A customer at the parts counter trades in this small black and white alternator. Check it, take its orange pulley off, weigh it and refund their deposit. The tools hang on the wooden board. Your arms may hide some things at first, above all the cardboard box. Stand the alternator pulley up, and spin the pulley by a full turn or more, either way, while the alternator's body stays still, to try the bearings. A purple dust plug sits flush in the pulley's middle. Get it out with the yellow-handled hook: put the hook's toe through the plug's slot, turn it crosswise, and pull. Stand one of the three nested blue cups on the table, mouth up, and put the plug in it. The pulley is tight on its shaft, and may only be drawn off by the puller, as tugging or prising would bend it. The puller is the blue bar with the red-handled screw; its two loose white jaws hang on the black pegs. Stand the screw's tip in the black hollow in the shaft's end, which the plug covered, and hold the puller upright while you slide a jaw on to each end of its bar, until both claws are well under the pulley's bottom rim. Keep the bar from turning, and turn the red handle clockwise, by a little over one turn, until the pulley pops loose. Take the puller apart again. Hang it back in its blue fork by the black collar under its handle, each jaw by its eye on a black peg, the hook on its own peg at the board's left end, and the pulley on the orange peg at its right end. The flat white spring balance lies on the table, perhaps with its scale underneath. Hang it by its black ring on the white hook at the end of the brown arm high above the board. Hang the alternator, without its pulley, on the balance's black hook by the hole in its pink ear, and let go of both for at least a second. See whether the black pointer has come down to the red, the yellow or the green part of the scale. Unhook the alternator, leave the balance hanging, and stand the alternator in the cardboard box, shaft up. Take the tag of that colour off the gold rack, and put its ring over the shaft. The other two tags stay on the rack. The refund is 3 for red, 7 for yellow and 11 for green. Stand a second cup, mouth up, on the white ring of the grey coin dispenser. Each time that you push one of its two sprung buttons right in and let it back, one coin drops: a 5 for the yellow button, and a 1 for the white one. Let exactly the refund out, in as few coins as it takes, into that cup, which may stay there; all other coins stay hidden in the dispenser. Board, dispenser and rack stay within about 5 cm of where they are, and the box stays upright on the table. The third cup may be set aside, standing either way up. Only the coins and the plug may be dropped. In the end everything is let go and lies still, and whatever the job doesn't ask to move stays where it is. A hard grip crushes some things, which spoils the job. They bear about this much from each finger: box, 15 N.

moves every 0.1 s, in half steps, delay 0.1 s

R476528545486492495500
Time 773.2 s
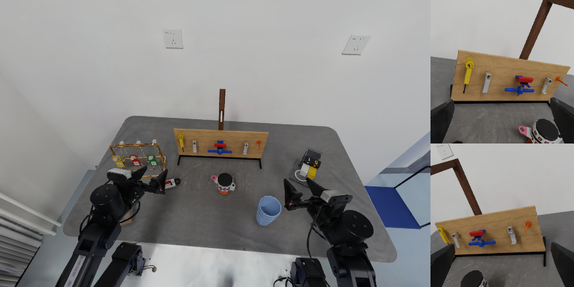C549 R561630329470507595591533526091 L446634343537516592590470469091

R453558589471486489500
R435580602467484482500
R429578590475486477500
R418578572481484475500
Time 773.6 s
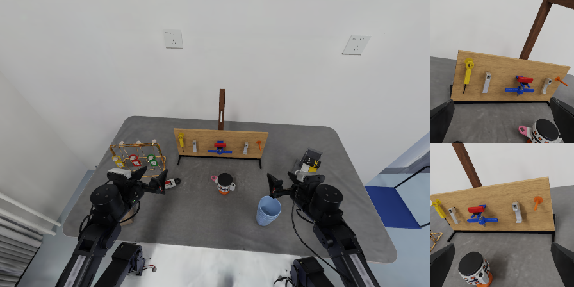C549 R551643343462529588590532529091 L446634343537516592590470469091

R411584561483484473500
R406590543484484471500
R406592533486484471500
R411592517490484470500
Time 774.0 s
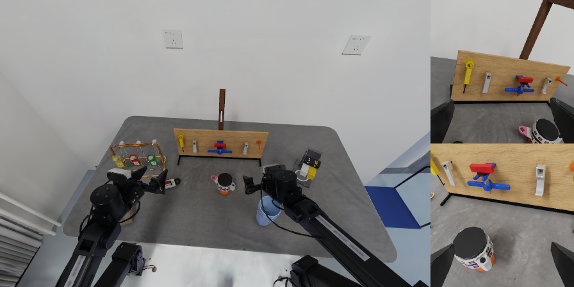C549 R533662353459550576591520536091 L446634343537516592590470469091

R414590509493484472500
R430576500497486476500
R444562497499488480500
R464536500501492486500
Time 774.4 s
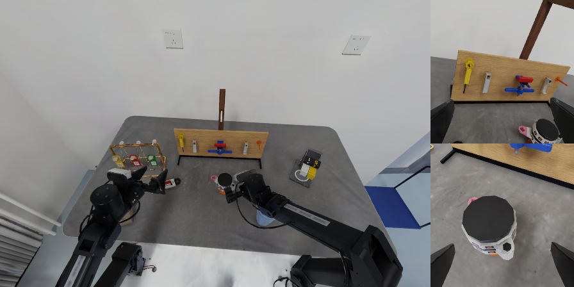C549 R517680353460562567589507546091 L446634343537516592590470469091

R478522501502496492500
R490506507
R494500506
R498498506
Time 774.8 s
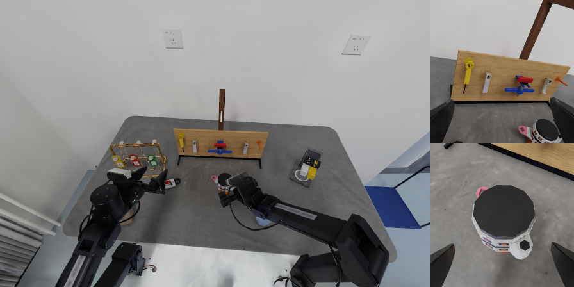C549 R513684352461565566587503549091 L446634343537516592590470469091

R500498504
R500498504
R500498504
R500498504
hold
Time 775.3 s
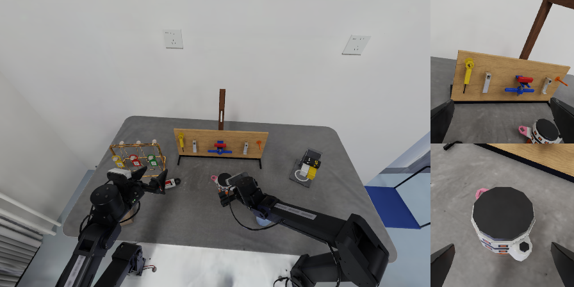C549 R513684353461564566587503549091 L446634343537516592590470469091

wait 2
R493510514
R485520529
R482526533500502502500
R482524531
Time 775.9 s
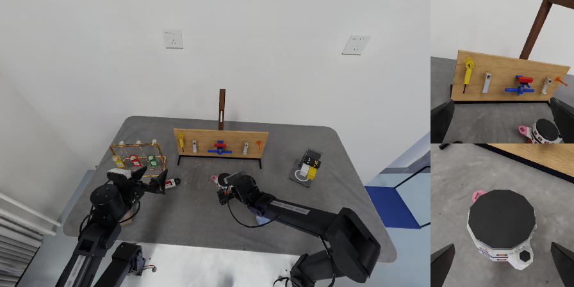C549 R512687356462564567588502548091 L446634343537516592590470469091

R481522529
R483522527
R483520525
R483522525
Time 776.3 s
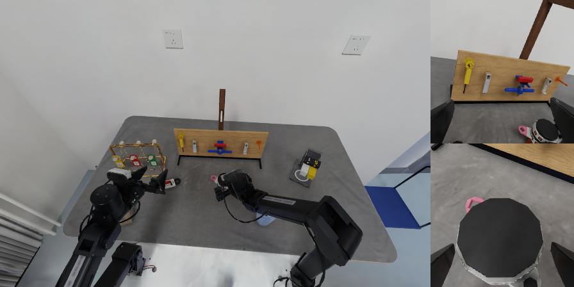C549 R509691362463564567588502547091 L446634343537516592590470469091

R489514515500498502472
R494506504500498502472
R496500498500498502484
R500500500500500500489
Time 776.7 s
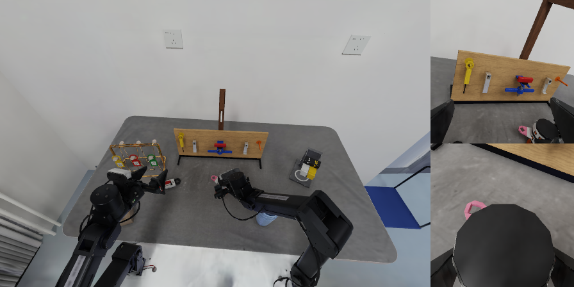C549 R507694364462564567588502548074 L446634343537516592590470469091

R500500500500500500489
R500500500500500500489
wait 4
R500470500 L526498509475506477500
R500440500 L553498517450510455500
R498416500495510522490 L569500518433510443500
R490396509497518548490 L571502516429508442500
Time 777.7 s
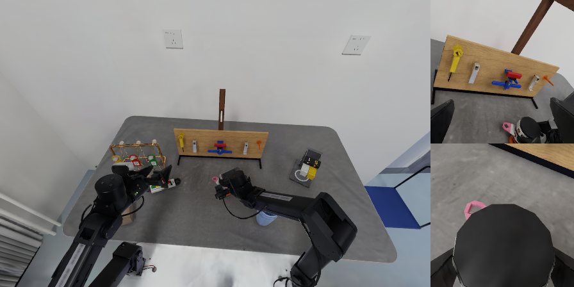C549 R509691362464568564588503547074 L451633346543526586583450474091

R487406511494526570490 L571500516425504444486
R486424509488528579490 L571500514421500446486
R484436507484526581490 L569500512419496450492
R482430507484524583490 L569500512417494454500
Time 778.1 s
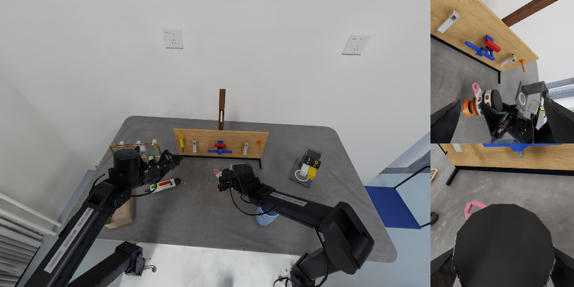C549 R509682362454561565589532532074 L462632350556544571562422499078

R480422509485522587490 L569500512414490460500
R480416509483520587490 L569500512412488465500
R482416509481516587490 L565500511414484468500
R482416505479512587490 L561502509415484474500
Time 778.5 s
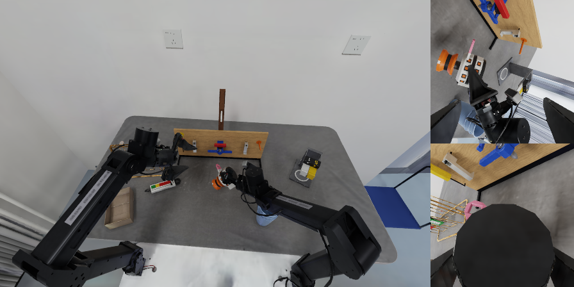C549 R509678362440547565564577505074 L476632356567560544537422550078

R484414503476508585490 L550502507427484482500
R484410501476504585490 L542504504437486487500
R484408501474498583490 L528504499456490492500
R484408499472494584490 L518504497470494494500
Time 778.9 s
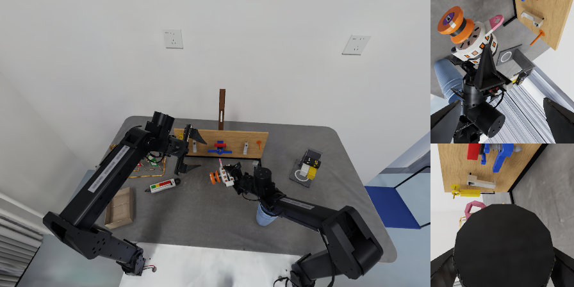C549 R508671362428530563522595480074 L485633358571566524523446581078

R486414497468490580490 L510504495484498497500
R488416493466486576490 L506504498492500498500
R492414492466482572490 L504506498
R491414490466478568490 L502506498
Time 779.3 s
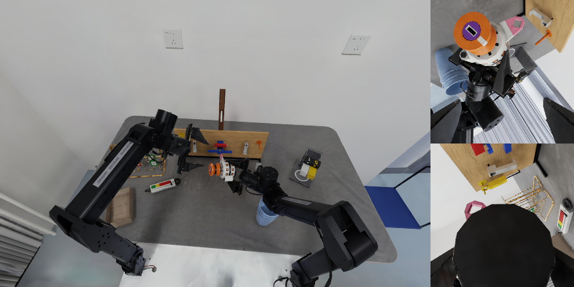C549 R506663362418512557480587454074 L487633358572566520520453586078

R493422488471478556490 L502504498
R493428488478478545490 L502504498
R496440492490484533490 L502504498
R496450494497488522490
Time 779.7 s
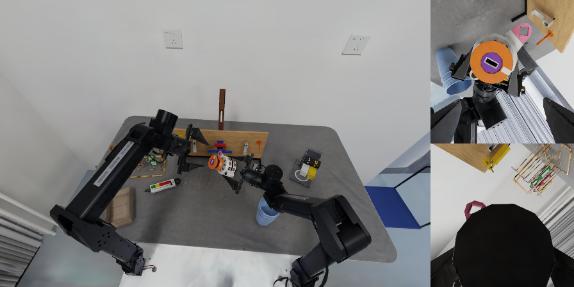C549 R506656361412499548463564433074 L487633358572567519520454586078

R498458494505494514490
R500462496509496510490
R500466496510498505490
R500468496512498505490
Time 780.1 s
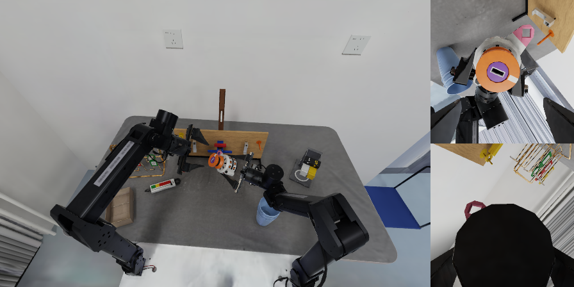C549 R505655361411496545461558429074 L487633358572567519520454586078

R500468498512498505490
R500468496512498505490
R500474498510500503490
R500484498506500502490
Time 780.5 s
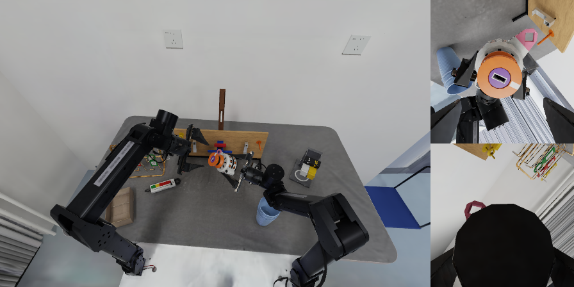C549 R505653361411493544461559430074 L487633358572567519520454586078

R500490500
R500494500
hold
hold
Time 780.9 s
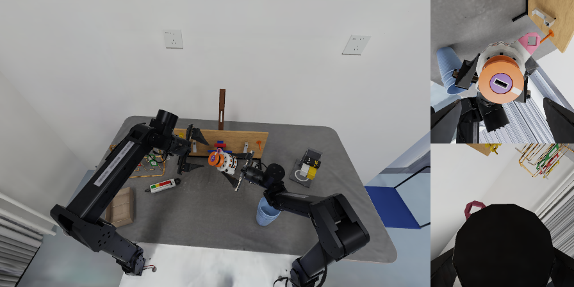C549 R505651360411492544460561431074 L487633358572567519520454586078

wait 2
L514514505
L527530511
L533538514
L531534518502500500500
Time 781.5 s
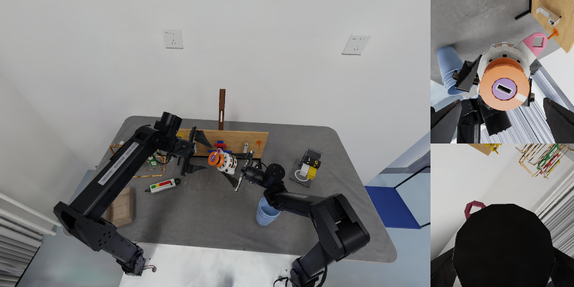C549 R505651360411492544460561431074 L490637358573567517521455587078

L529526517
L527526517
L527524515
L527524515
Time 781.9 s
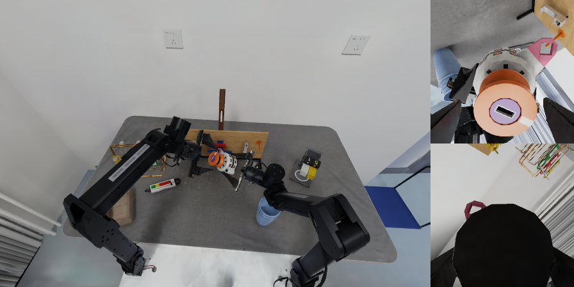C549 R505651360411492544460561431074 L496643360573566516522455587078

L515514511502496500465
L504506508502496500465
L498500506504498500478
L498500504502498500490
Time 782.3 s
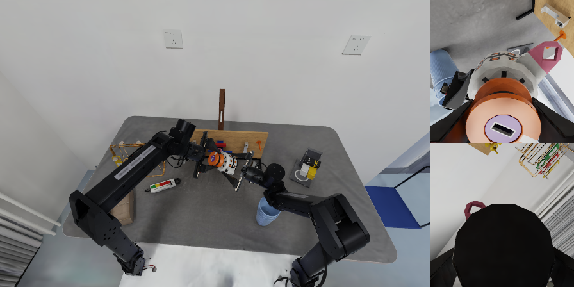C549 R505651360410492544461561431074 L499645361573566517521455587054

L498500504502498502490
L498500504502498502490
hold
hold
hold
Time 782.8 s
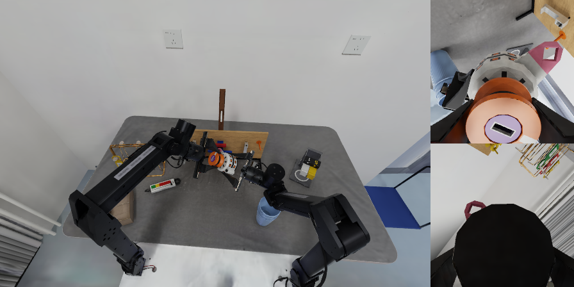C549 R505651360411492544461561431074 L499645361573566517521455587053

hold
R500500500500500500517
R500500500500500500517
R500504502498500500512
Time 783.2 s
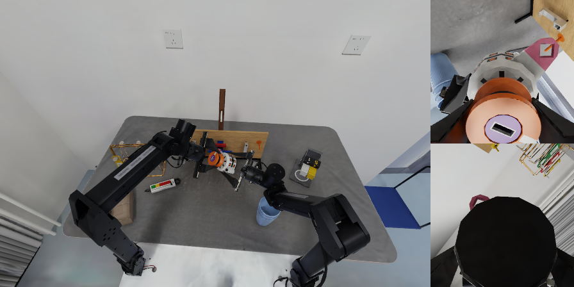C549 R505649360410490543461562432084 L498646362571568519520454587053

R500520504492502498500 L510488491500506492490
R502520506492502498500 L513484489499508490490
R502520506492502496500 L511486489500508492490
R502516504494502498500 L508486494502504494490
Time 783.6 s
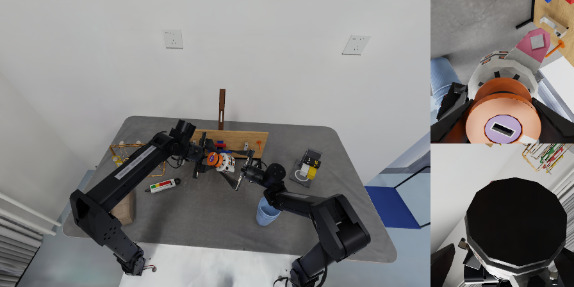C549 R505648360410489543460562432091 L498647362571568518520456587053

R531516488 L504490500
R561514473 L500494504
R578504462506500496500 L498494504
R582498458512498491500 L498496504
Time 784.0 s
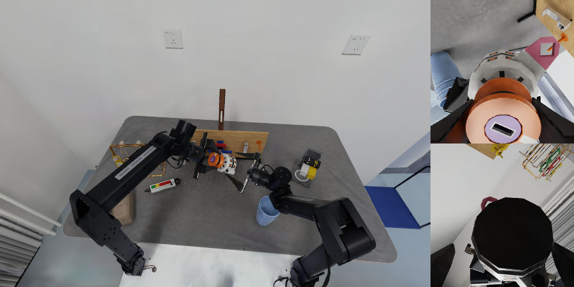C549 R513651359412491547458561433091 L499646361572567517521455587053

R583484472535508476500 L498498504
R579474486554518461500 L498498504
R576474496563524449500 L491532480497504516490
R574484498563526443500 L484566455492508532490
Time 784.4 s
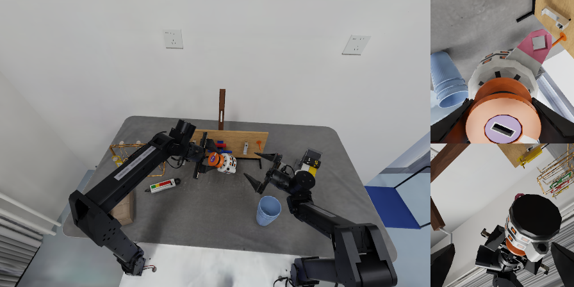C549 R531646356417491556462581456091 L499646361572567517521455587053

R572494494563524439500 L477592435488512545490
R570500490563524437500 L470598429487514551490
R567506484559522433500 L469592436493516550490
R567510482556522431500 L469592438495518552490
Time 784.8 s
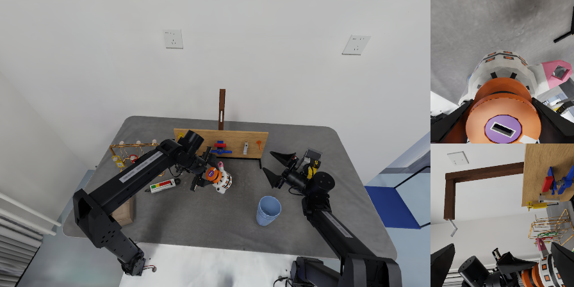C549 R547644357429496570491600497091 L496660350555583508538467587053

R565516479552520427500 L467598436495520554490
R561520475550520425500 L462598434495522556490
R557522471548518421500 L461594438497522556490
R557524471544518420500 L459590440501524556490
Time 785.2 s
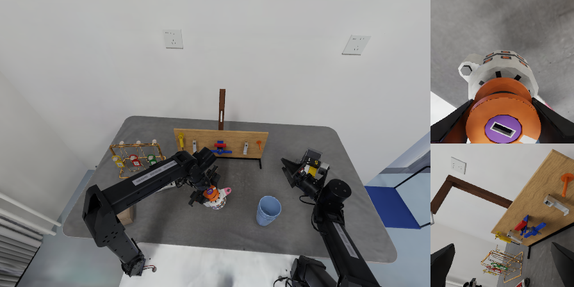C549 R562645354442500582537589526091 L493676338529596501557482581053

R554524467540516418500 L459574450503520550490
R552526465538516416500 L458562458502518544490
R544526464532512418500 L463544474502512534490
R540524464528512418500 L463532484501508528490
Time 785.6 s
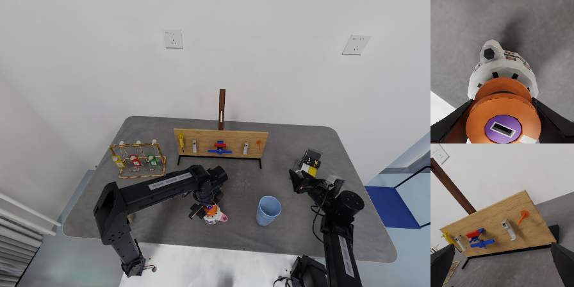C549 R573648350456504590575557534091 L491687329510599499568494573053

R528518466520508431500 L468518494501504522490
R521516473515504441500 L468512496501502520490
R509512480508500462500 L468510498501502518490
R499510486505498474500 L470508498501502516490
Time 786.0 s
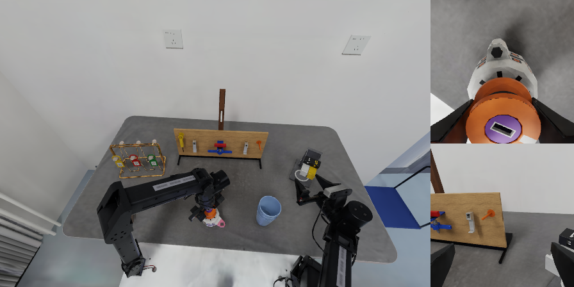C549 R582651344469508595595513530091 L490690328505600499571497571053

R491506490503494488500 L470506498501502516490
R490504495502494496500 L470508498501502516490
R488502497500494500500 L474506497501500514490
R488498497500494500500 L484504497499500510490
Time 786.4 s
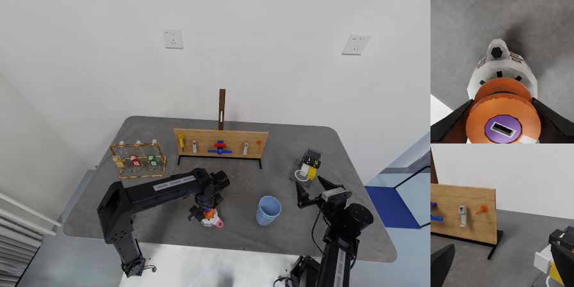C549 R583652343472510595596502528091 L488691328501600500571499570053

R488500497500494500500 L492502496
R488500497500494500500
R490500497500494500500
R494500496
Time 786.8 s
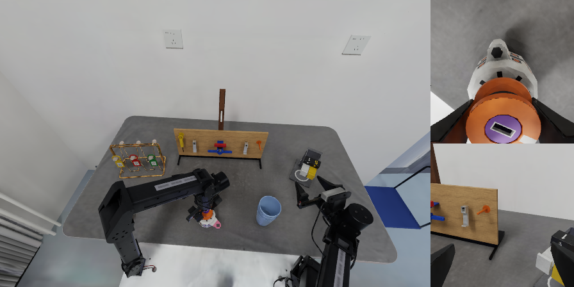C549 R582652343471509595596501529091 L487692327498600499571503570053

hold
hold
hold
hold
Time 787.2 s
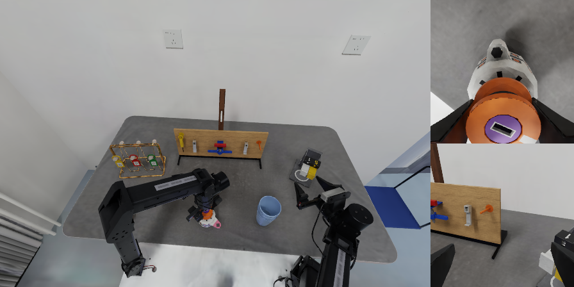C549 R582652342469510595595502531091 L487691327497600499571502570053

L500508500
L500518502
L500526502500500498490
L500528502
L500516502
L502508502
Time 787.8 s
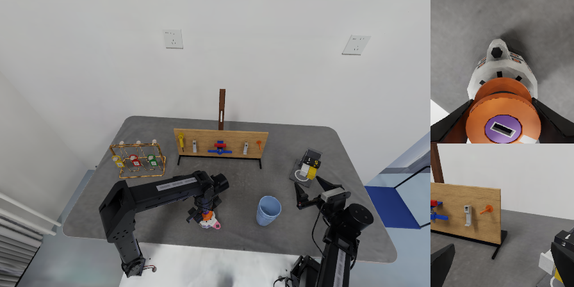C549 R582652342469510595595501531091 L486695328498600499571502570053

L500504500498502498518
L500504500498502498518
L500504498498502500512
L500506496
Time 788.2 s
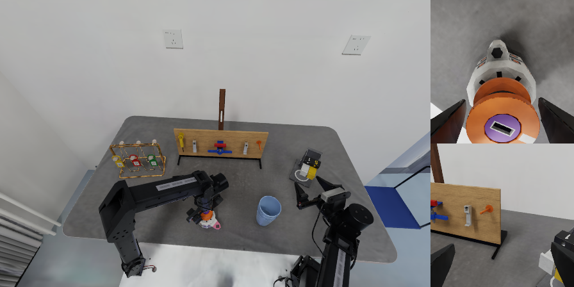C549 R582652342469510595595501531091 L487695328499600500571501570069

L498506496
L498506496
L498504498
L500498500498466500500
L500492500500432500500
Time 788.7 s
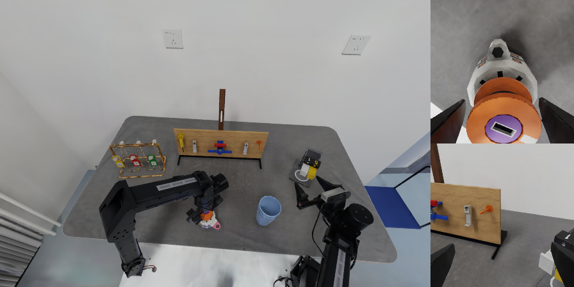C549 R582652342469510595595501531091 L487695328499600499570502571069

L498488500500412500500
L498486500500406502500
L498484500500404502500
L496486500500404502500
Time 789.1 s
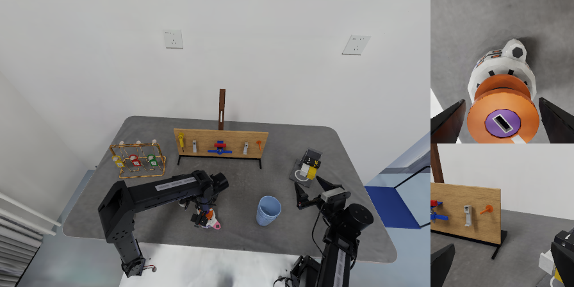C549 R582652342469510595595501531091 L486694328499600498527502596069

L494486500500404502500
L496484500500404502500
L496490500500438502500
L496494498500472502500
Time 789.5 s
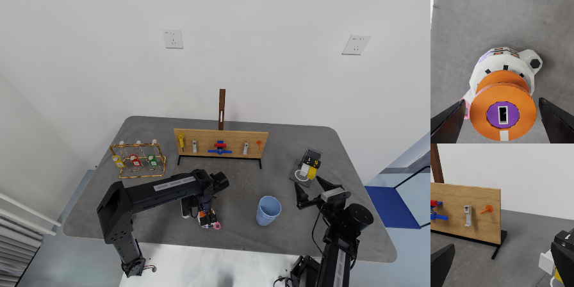C549 R582652342469510595595501531091 L485692327500600498477502597069

L496496498500492502500
L496496498
L496498498
L496498498
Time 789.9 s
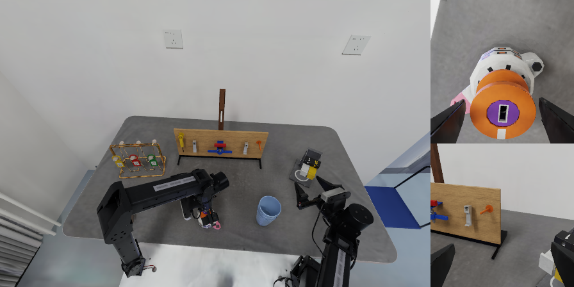C549 R582652342469510595595501531091 L485691327500600498465502594069

L496498498
hold
hold
hold
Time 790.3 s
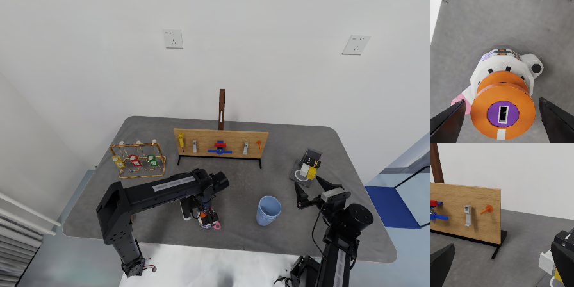C549 R582652342469510595595501531091 L484691327500600498465502594070

hold
L500502500
L500504500
L500504500500500500478
L500502502500500500478
L502500502500500500487
L502500502500500500494
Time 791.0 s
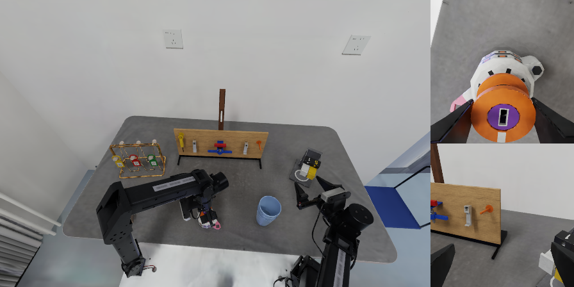C549 R582652342469510595595501531091 L484691327499600497465502594054

L502500502500500500494
L502500502500500500494
L502500502502566500504
L502500502502632498500
L502500502502672498500
L502500500500684498500
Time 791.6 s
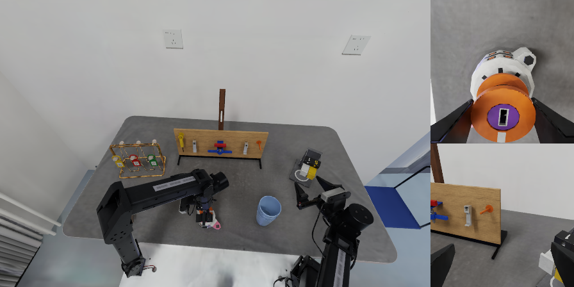C549 R582652342469510595595501531091 L485691328498600498499502600054

L502500500500688500500
L502500500500688500500
L500500500502688500500
L500500498502690500500
